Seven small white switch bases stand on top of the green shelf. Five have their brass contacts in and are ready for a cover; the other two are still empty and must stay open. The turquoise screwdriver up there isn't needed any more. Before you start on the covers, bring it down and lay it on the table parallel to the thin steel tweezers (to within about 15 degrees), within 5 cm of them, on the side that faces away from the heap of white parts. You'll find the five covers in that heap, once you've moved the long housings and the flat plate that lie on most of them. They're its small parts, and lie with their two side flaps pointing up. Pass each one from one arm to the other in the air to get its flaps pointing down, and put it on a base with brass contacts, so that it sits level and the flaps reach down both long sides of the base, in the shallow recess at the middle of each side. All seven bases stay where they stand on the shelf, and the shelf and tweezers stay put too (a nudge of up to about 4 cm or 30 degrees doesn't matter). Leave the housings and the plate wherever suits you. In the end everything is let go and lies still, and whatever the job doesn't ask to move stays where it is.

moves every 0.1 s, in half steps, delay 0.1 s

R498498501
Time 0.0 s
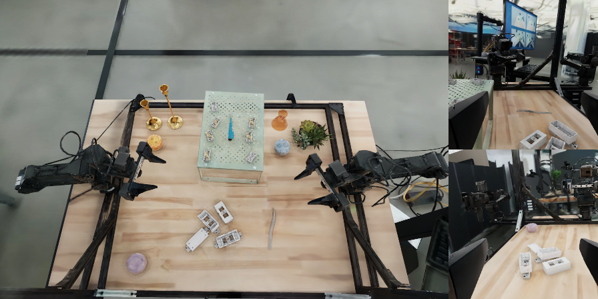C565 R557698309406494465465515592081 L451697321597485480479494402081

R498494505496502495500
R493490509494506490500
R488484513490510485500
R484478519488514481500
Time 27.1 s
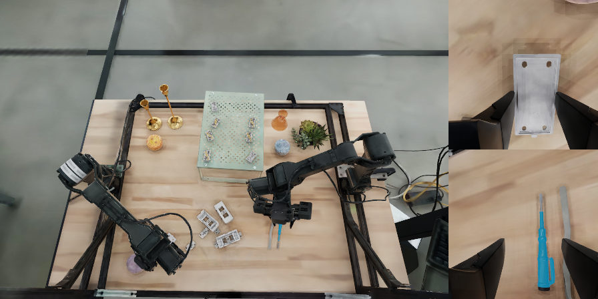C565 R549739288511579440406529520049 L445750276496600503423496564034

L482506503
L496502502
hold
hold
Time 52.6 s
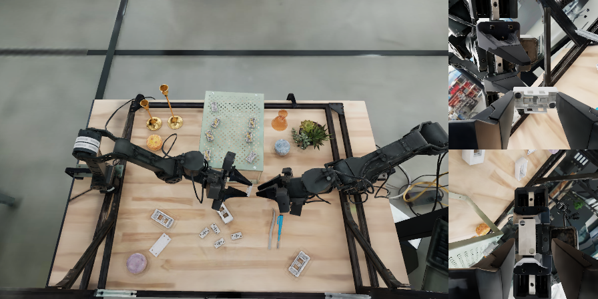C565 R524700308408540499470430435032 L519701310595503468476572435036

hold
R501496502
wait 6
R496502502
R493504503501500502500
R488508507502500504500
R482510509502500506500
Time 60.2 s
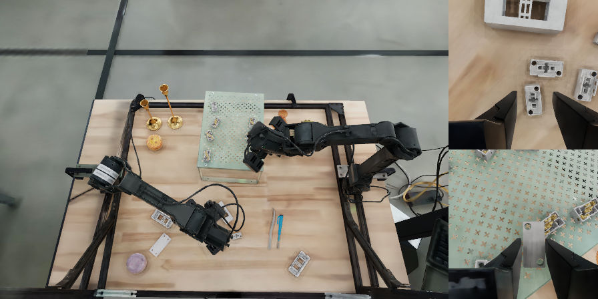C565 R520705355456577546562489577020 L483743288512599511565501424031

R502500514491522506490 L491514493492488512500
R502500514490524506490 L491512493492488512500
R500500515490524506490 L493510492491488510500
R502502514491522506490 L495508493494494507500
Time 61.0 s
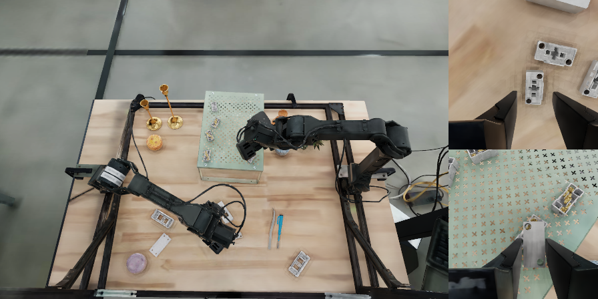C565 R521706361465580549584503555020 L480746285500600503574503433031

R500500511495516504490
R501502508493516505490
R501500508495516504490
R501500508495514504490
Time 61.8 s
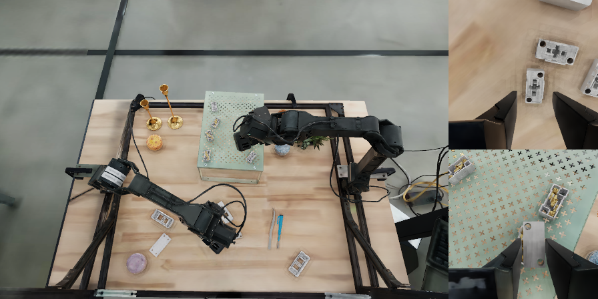C565 R522706365472582550593510536020 L480747285499600503574503433031

R502500510497514503490
R500500504499508503490
hold
hold
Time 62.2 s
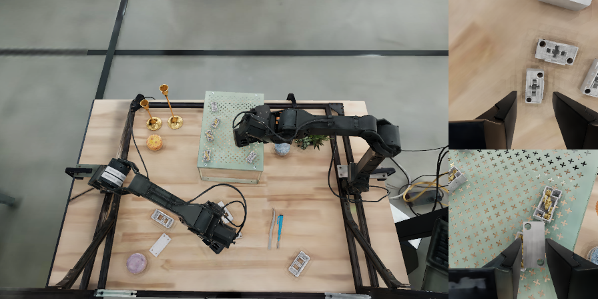C565 R522706366474582551595513528020 L480747285499600503574503433031

hold
R502500506496510502490
R502500510495518504490
R501500513496522506490
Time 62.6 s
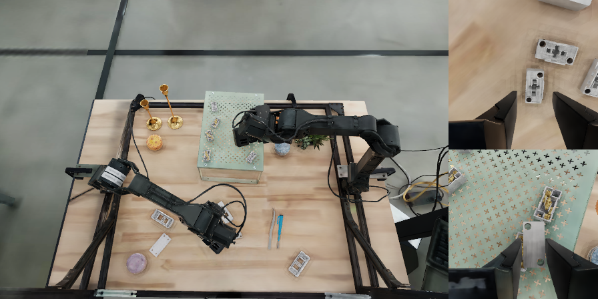C565 R522706367475582551596514525020 L480747285499600503574503433031

R500502511495518504490
R499502509495516504490
R500500511498516505490
R499502509498516505490
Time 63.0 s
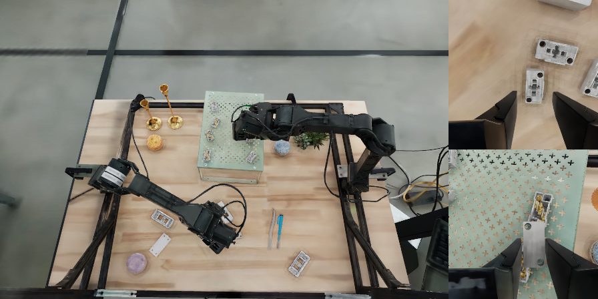C565 R523707369479583551598517512020 L480747285499600503574503433031

R499500509495516504490
R499500509495514504490
R499502509497514503490
R499502509497516503490
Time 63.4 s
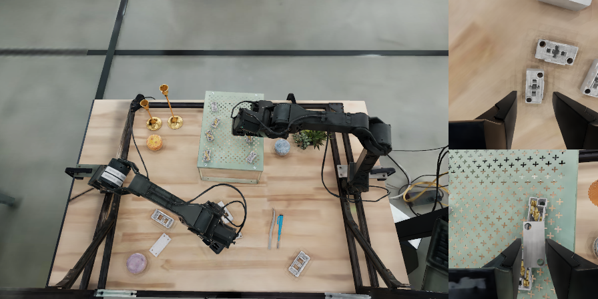C565 R523707371482584551598520501020 L480747285499600503574503433031

R500500511495518504490
R502500510496516506490
R499500509497512503490
R498502505497510503490
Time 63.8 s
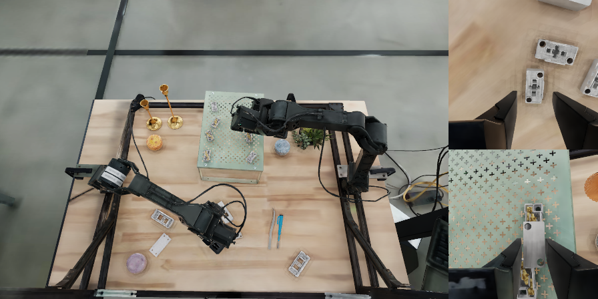C565 R523707373485585551597523490020 L480747285499600503574503433031

R497498503499506503490
hold
hold
hold
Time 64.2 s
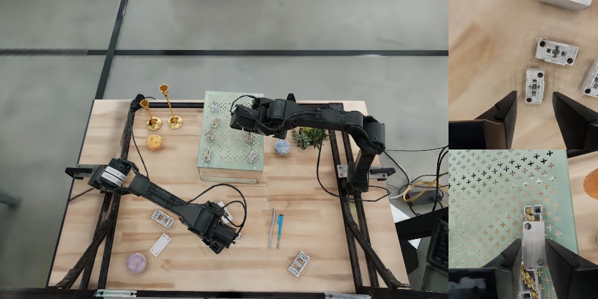C565 R523707374486585551596524486020 L480747285499600503574503433031

hold
R500502506 L499506498
R502504510 L499512498
R503506512 L499518498500502500500
R502504510 L499518498
R501504508 L499518498
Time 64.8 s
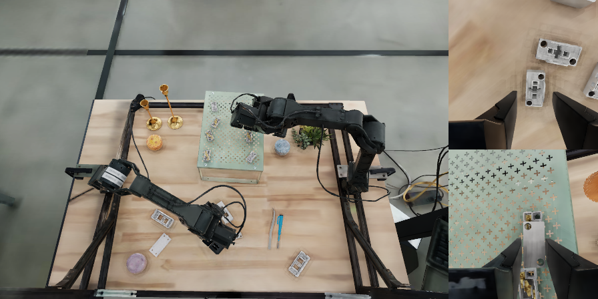C565 R523708375487585551596524486020 L480749285499600503574503433031

R502504506 L499510498500502500500
R502504506 L501510497
R501506508 L499512498
R502502510 L502512499499502498500
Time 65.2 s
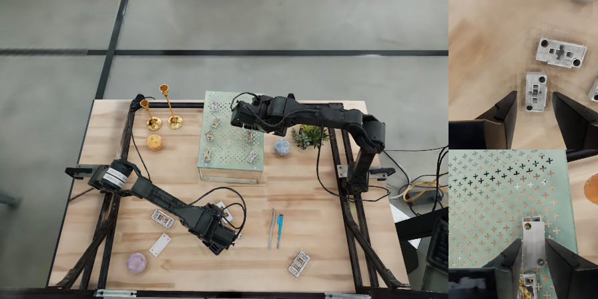C565 R524708377487585551596524486020 L479751285499600503573503432031

R503502507 L501510497
R500506506 L501506497
R500506506 L500504500
R502506504
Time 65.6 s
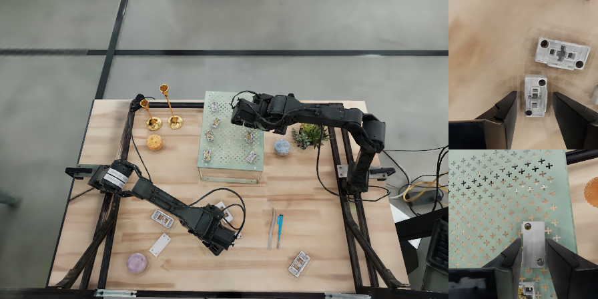C565 R524709379487585551596524486020 L479753284499600503573502432031

R500506500
R500508500 L500500500500500500469
R498506501 L500500500500502500469
R498502501 L502500499500500500480
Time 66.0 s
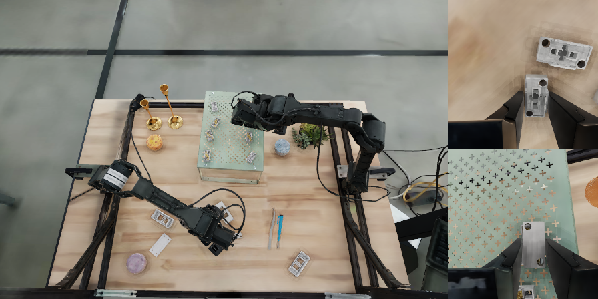C565 R524710379487585551596524486020 L479754284499600503573502431020

R496502500 L502500499500500500481
R496502500501502497490 L500500500500500500481
R496502500500502494490
R497502499498500484490
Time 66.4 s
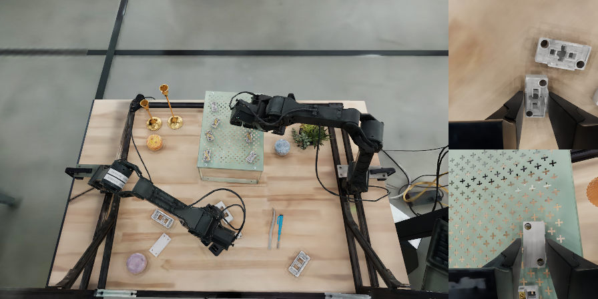C565 R523711379488585551596522486020 L479754284499600503573502431020

R498504501497500476490
R499506503497500471490
R498504501497500471490
R498504501499500481490
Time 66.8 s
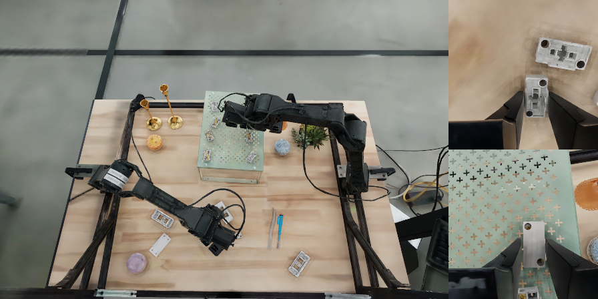C565 R522712379502587549599506486020 L479754284499600503573502431020

R500502500498500490490
R500504500
hold
hold
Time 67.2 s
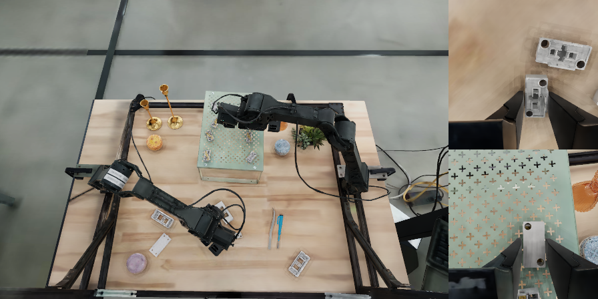C565 R522712379508587549599499486020 L479754284499600503573502431020

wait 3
R502502499500500500514 L500494500
R500502500502500499508 L500488500
R500500500500500500507 L502478499
L501474497
